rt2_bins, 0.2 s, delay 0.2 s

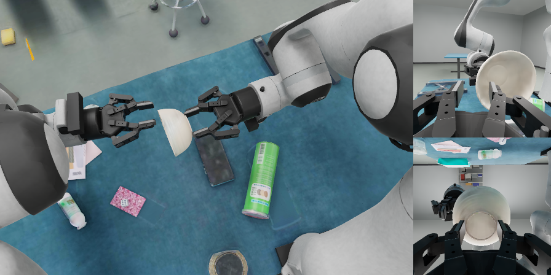R 382 -45 203, -9 100 1, -100 -9 0, 46. L 435 58 205, -12 -99 4, -99 12 -1, 38. Camera 83 17 891, 35 -11 -93, -29 -96 0

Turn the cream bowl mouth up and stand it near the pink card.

0 128 128 128 128 128 128 238 128 124 128 128 128 128 153
